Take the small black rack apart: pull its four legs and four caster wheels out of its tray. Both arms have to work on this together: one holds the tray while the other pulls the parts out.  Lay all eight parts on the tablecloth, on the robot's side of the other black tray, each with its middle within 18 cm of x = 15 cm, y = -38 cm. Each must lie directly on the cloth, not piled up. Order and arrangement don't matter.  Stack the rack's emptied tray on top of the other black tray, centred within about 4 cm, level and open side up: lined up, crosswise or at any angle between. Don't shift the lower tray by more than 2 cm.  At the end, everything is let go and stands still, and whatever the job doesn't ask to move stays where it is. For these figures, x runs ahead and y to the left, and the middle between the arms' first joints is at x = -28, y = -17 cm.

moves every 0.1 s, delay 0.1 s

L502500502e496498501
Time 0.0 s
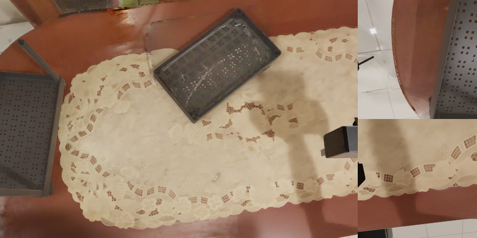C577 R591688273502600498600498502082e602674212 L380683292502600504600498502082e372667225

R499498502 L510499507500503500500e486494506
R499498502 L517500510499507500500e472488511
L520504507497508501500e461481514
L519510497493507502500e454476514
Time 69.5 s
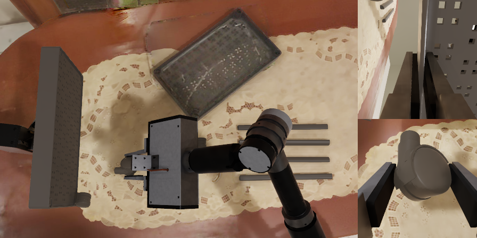C577 R485690268434576500499499600035e580678208 L449690276599499490499400499003e354674199

R558568508498500491490e527506475
R538542502498500494490e516503485
R514515500e507501494
R502503500
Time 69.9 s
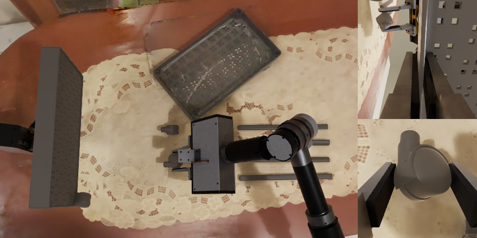C577 R502710270442581499499501600035e589680201 L449690276599499490499400499003e354674199

hold
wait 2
R500505500
R500510500
R500512500
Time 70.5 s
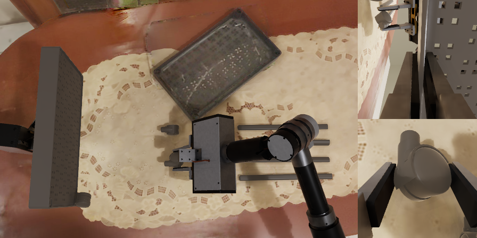C577 R502711271441581499499500600035e589680200 L449690276599499490499400499003e354674199

R500511500
R500509499
R500504499500500500518
R500501500500500500518
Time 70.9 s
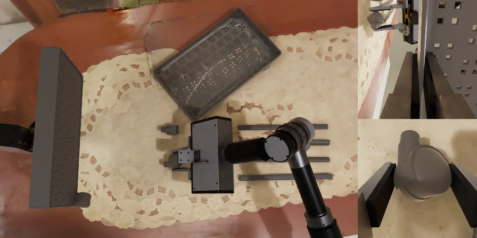C577 R501714270441581499499500600041e589681199 L449690276599499490499400499003e354674199

R500500500500500500511
hold
hold
hold
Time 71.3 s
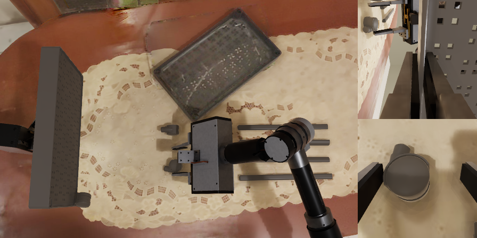C577 R501714270441581499499500600054e589681199 L449690276599499490499400499003e354674199

R500495500
R500490500
R500487500500500500512
R500486500500500500512
R500485501
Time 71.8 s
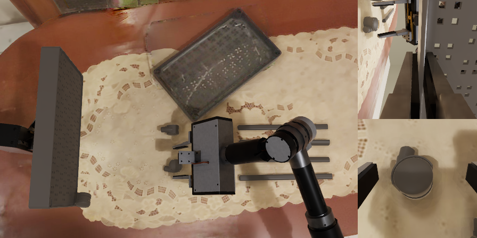C577 R502711270442581498499501600066e589681200 L449690276599499490499400499003e354674199

R500488501
R500494501
hold
hold
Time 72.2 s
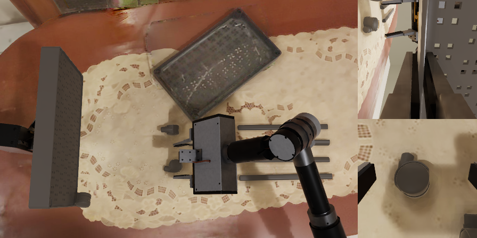C577 R502708270442581499499501600066e587680200 L449690276599499490499400499003e354674199

hold
R473489488501500504500e489502495
R417461458501500513500e465505483
R381433430500499521500e447505474
R408437439499498518500e457502478
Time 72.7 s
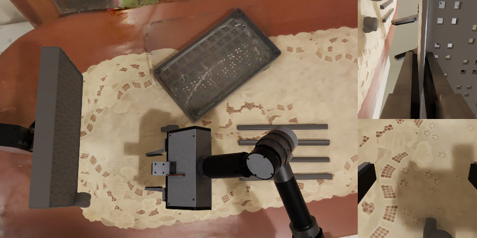C577 R480696259432573500500500600066e581681198 L449690276599499490499400499003e354674199

R459469470499498508500e479500490
R492494494
hold
hold
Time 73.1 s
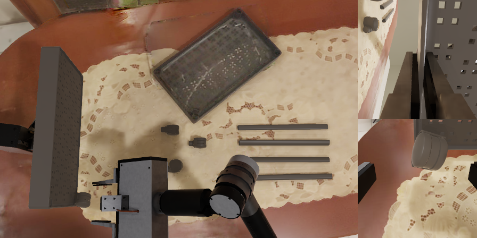C577 R462683247423564498498500600066e571682193 L449690276599499490499400499003e354674199

hold
R495504501500500500489
R490506502500500500489
R488506502500500500495
R489506502
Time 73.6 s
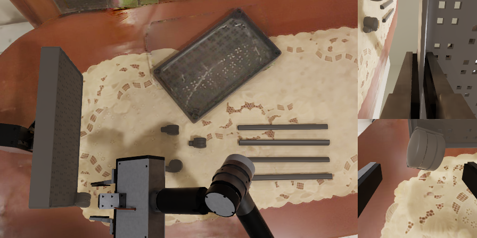C577 R460685248424565498499501600057e570682193 L449690276599499490499400499003e354674199

R490506502
R491505501
R491504501
R494503501
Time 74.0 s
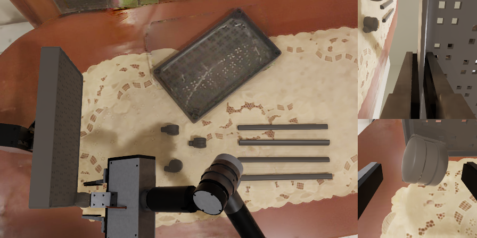C577 R456688248424565498499501600056e568681193 L449690276599499490499400499003e354674199

R498501500500500500460
R499500500500500500460
R499500500500500500469
R500499500501500501473
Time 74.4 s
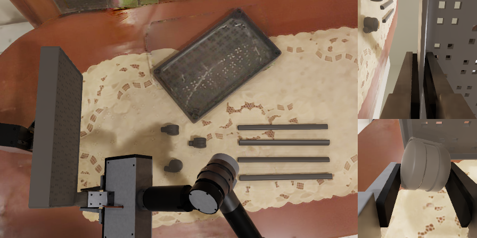C577 R455688248424565498499501600028e567681193 L449690276599499490499400499003e354674199

R500499500501500501473
R500501500500500500473
R503500500
R506499500
R507500500
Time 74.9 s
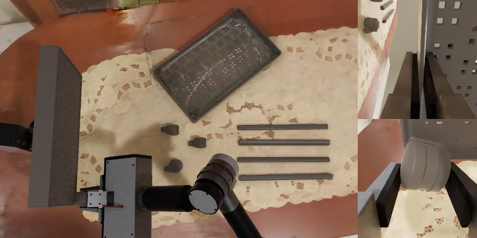C577 R455688248423564498499501600028e567681193 L449690276599498490498400500003e354674199

R507500500
R506500500
R505500500
R504500500
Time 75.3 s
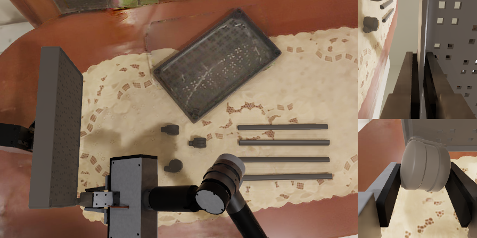C577 R458688248423564499499501600028e569682192 L449690276599499490499400499003e354674199

R504500500
R504501500
R504501500
R502500500
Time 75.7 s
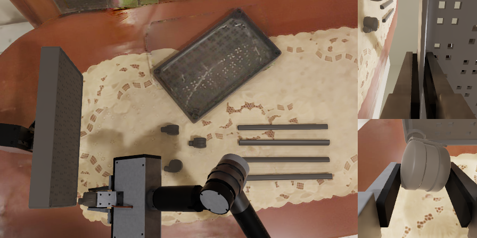C577 R459688248423564499499501600028e570682192 L449690276599499490499400499003e354674199

R504495500
R506491500
R504494501
R501498501
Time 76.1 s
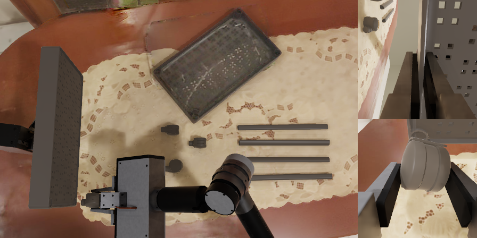C577 R461687248423564498498501600028e571682192 L449690276599499490499400499003e354674199

hold
hold
R532518506500501496490e517503493
R605555514500501486490e553505476
R662573511500501479490e580502462
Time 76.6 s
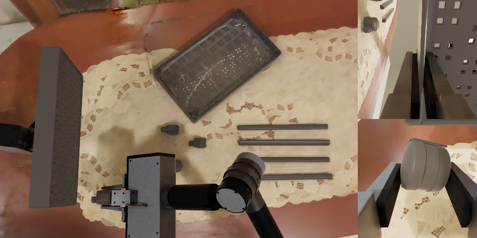C577 R480695251429570499498500600028e579682189 L449690276599499490499400499003e354674199

R605544504499501487490e552499475
R563522498499500492490e531497485
R534510498500499495490e516498492
R514505500
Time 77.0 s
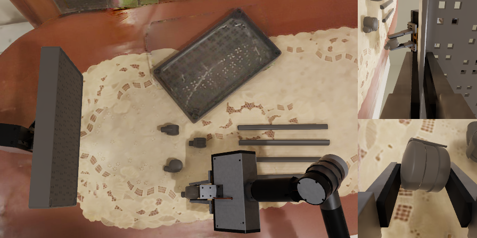C577 R514709253441581498498501600028e596682182 L449690276599499490499400499003e354674199

hold
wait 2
R499505500 L500501500500500507498
R499510500 L500503500500500514498
R500513500 L499503499501500516498
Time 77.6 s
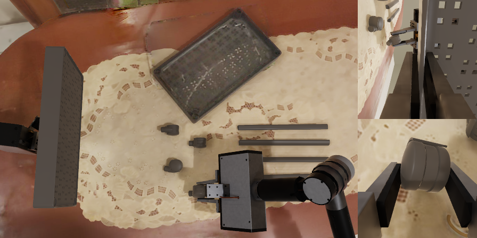C577 R516711253441581499499500600028e598682180 L449691276599509490509400500003e350672199

R501513500 L499504499501500516498
R500507499500500500518 L499503499501500516498
R500502499500500500518 L500502499500501516498
R500495500500500500510 L500502499500501516498
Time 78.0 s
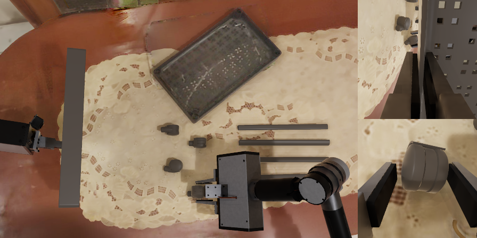C577 R515714253441581499499500600047e598682179 L448693275594533489533406500003e343668202

R500490500 L499503501501500516498
R500488500 L499503500501500515498
R500487500 L500502500501501516498
R500487501 L500502500500501516498
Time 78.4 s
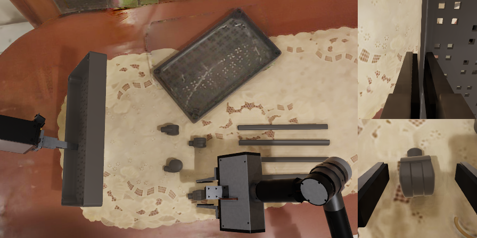C577 R516711252442581498498501600047e598682180 L448695276583555490555416501003e339663209

R500487501 L500501500501501515498
R500487501 L500502500501501516498
R500487501 L500503500500500516498
R500487501 L500501501501500515498
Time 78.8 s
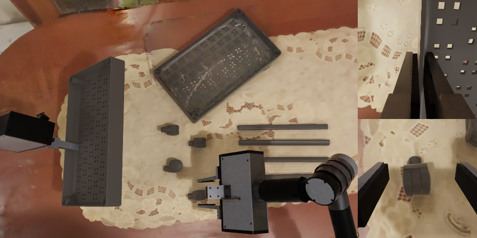C577 R516706252442581498498501600047e597682182 L447696276570571489571430501003e339659217

R500487500 L500501500501501515498
R500487500 L501501500500501516498
R499488501 L502501501500500515498
R499493501 L501501501501500508498
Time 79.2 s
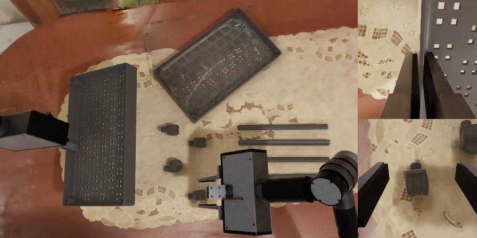C577 R516700252442581498498501600047e597682185 L447697275549587488587451501003e344655228

R500493501 L501500501501501508498
R500491500 L499502500500501511498
R500491500 L501500501500500509498
R500493500 L501500501500500509498
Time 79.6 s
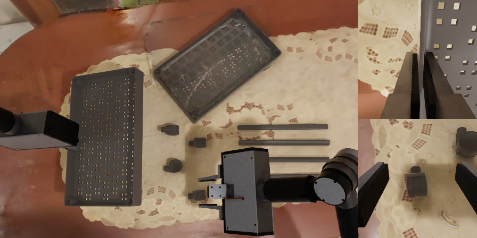C577 R516697252442581498498501600047e596682187 L447698276538592488592461501003e349653234

R500493500 L501501500500500509498
R500493501 L501500501501500508498e522505505
R499494501 L501501500500501507498e522509501
R499491500 L503497499499500510498
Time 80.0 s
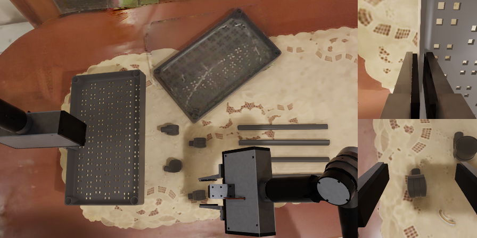C577 R516694252442581498498501600047e595682189 L446698276524596488597475500003e358652240

R500488500 L501493500500500514498
R500487501 L501491501501501515498e537497514
R500487501 L501492501501501515498e541502509
R500492501 L504495500500500508498
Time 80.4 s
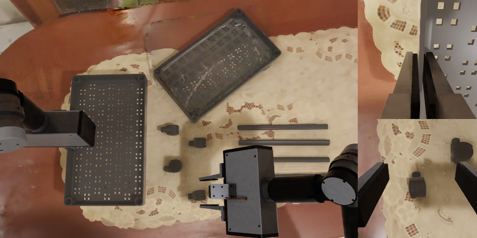C577 R516689252442581498498501600047e594681192 L445696276502599488600498500003e368652244

R500498501 L503498500
hold
hold
hold
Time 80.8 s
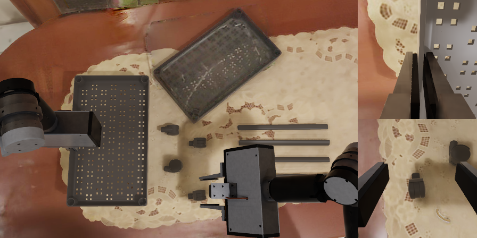C577 R516688252442581498498501600047e593681194 L446696276500599488600500500003e373652245

hold
R493499500e498500502
R474495500500500501500e493499512
R452492500e487497525
R437490497499500501500e481494535
R430490492e479491540
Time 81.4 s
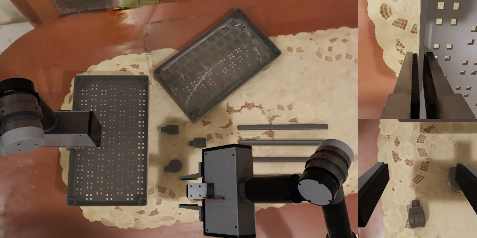C577 R501686252441580499500501600047e590680200 L446696276500599488600500500003e373652245

R433493488501499499500e479488541
R444496486501499497500e481487537
R458498487501499498500e484488530
R474500492e491492518
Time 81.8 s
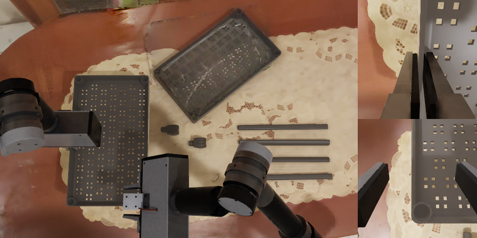C577 R473683246442581498499501600047e582676215 L446696276500599488600500500003e373652245

R491501497e496497507
hold
hold
hold
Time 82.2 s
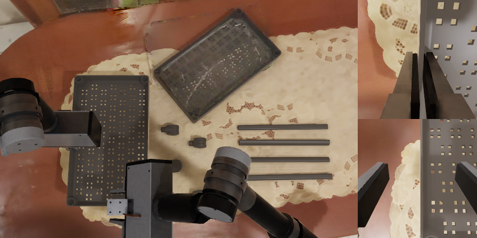C577 R471683245442581499499501600047e580675218 L446696276500599488600500500003e373652245

hold
R500506500500500499484
R500512500500500499484
R500514499500500500494 Le509510491
R501515499 Le512513489
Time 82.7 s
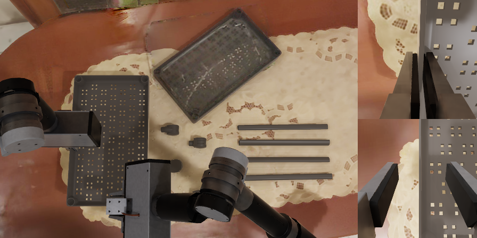C577 R471686245442582499499501600033e581675217 L445695277499599489600501501003e374653245

R501515500 L503501498
R500514500
R500514500
R501512500 Le511511490
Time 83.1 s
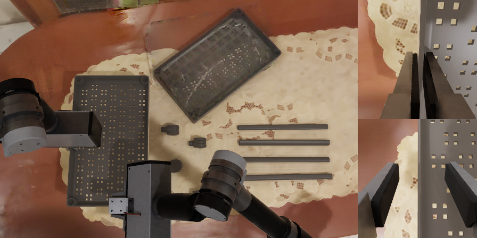C577 R471692246442582499499501600032e583676214 L446696276500599488600500500003e376655243

R501507499500500500468 Le510511490
R500502500500500501468 L502500499
R500500500500500501494
hold
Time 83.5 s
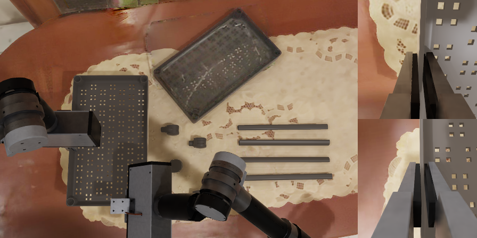C577 R471694245442581499499501600003e584677213 L446696276500599488600500501003e378657241

hold
hold
L500500500500500500526
L500500500500500500526
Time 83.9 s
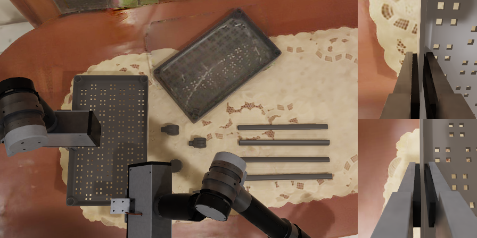C577 R471695245442581499499501600003e584677213 L446696276500599488600500501019e378657241

L500500500500500500509
hold
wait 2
R500499500 L500495500
R500497500 L500488500
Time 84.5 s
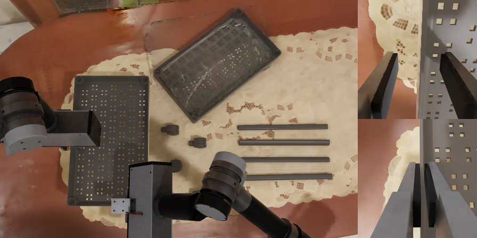C577 R471695245442581499499501600003e584677213 L446695276500599488600500500028e378657241

R500497500 L500486500
R500497500 L500486500
R500497500 L500488501e509502499
R500497500 L501489501e510502498
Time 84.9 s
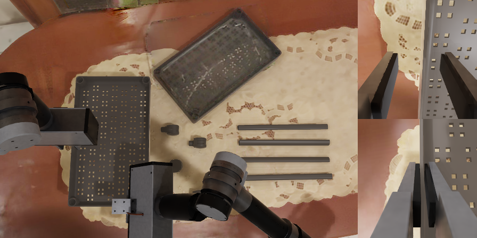C577 R472694245442582498499501600003e584677213 L446689276500599488600500500028e380656242

R500497500 L502490500
R500498501 L500491500
R499498501 L500492500
R500498500 L500493500
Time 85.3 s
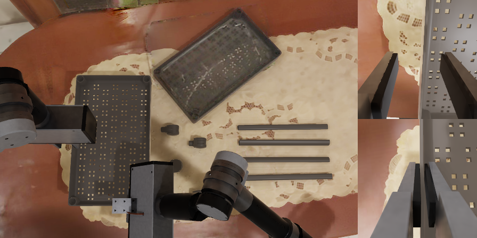C577 R472694245442582499499501600003e584677213 L446685276500599488600500500028e382656243

R500498500 L500493500
L500495500
R500496500 L500492501500500500540
R500493500 L500488501500500500540
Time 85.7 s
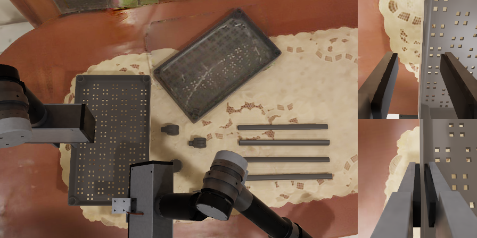C577 R472693245443582499500501600003e584677214 L446683276500599488600500500054e384655244

R500492500 L501486501500500500528e508498502
R499493500 L501487500500500500514e507498502
R499496500 L501493500
hold
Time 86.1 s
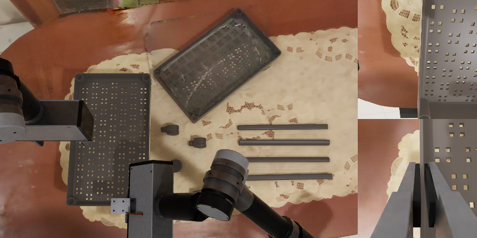C577 R472690245442582499500501600003e583676215 L446678276500599488600500500082e386654245

hold
hold
R503501505500500499498e500499502
R511505517501499498498e502498503
R521508531502499496498e504497505
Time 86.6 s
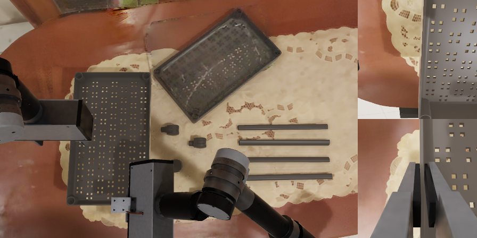C577 R473690248443582498498500600003e583676216 L446678276500599488600500500082e385653245

R532511543501499495498e506496507
R543512553501498495498e509495509
R553512557501497495498e511494510
R560511557500496496498e513493511
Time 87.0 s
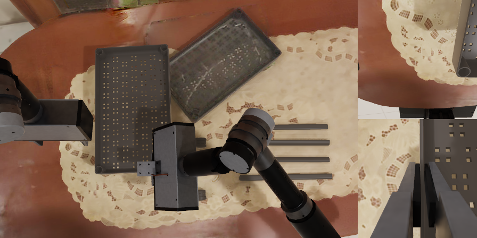C577 R490696269450587498494498600003e586674219 L446678276500599488600500500082e385653245

R564510554499496498498e513492512
R566507548498496499498e514492512
R565504541498495501498e513491512
R561501535498494503498e513491512
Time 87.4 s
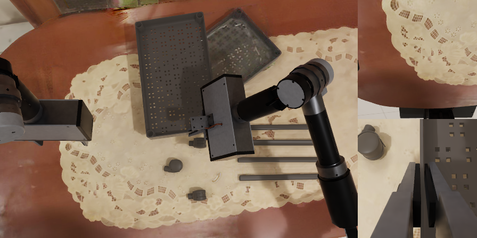C577 R517699289452587492485500599003e591671224 L446678276500599488600500500082e385653245

R556499527498495504498e513491511
R547498519499495505498e511493508
R539497515500496506498e510494506
R528497510500497505498e507495505
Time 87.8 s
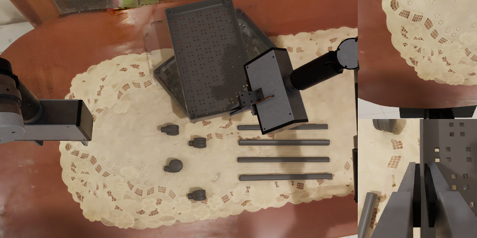C577 R536699298447584487478501597003e595668227 L446678276500599488600500500082e385653245

R516498505500498503498e504497504
R506499502e502498502
hold
hold
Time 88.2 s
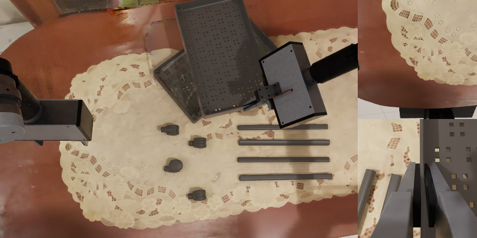C577 R541699300444582485475501597003e597667228 L446678276500599488600500500082e385653245

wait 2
R500506500
R500512500
R500514500
R500511499
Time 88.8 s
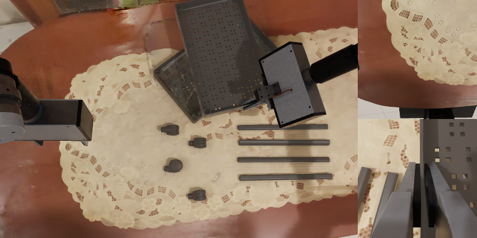C577 R541702301444582486475500597003e597667228 L446678276500599488600500500082e385653245

R500508499
R500507500
R500506500
R500506500
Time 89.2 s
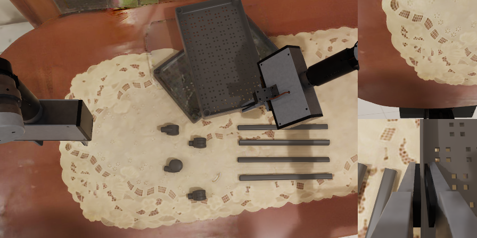C577 R542705301444582486475500597003e597668227 L446678276500599488600500500082e385653245

R500504499500500500522
R500501499500500500522
R500500500499500500508
hold
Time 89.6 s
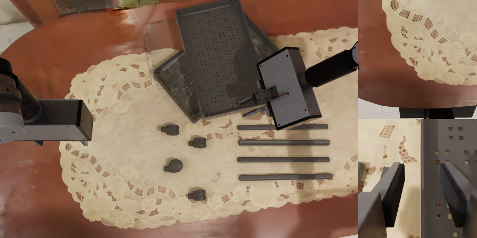C577 R542706300444582486475500597024e597668227 L446678276500599488600500500082e385653245

hold
hold
R500494499500500500540
R500488500500500500540
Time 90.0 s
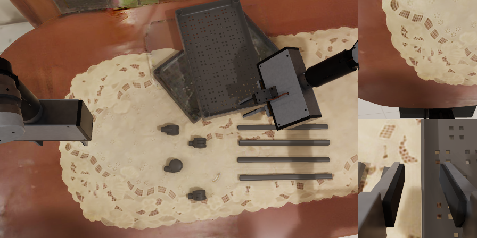C577 R542706300444582485475501597037e597668227 L446678276500599488600500500082e385653245

R500486501500500500533
R500486501500500500518
R500486500500500500504
R500486500
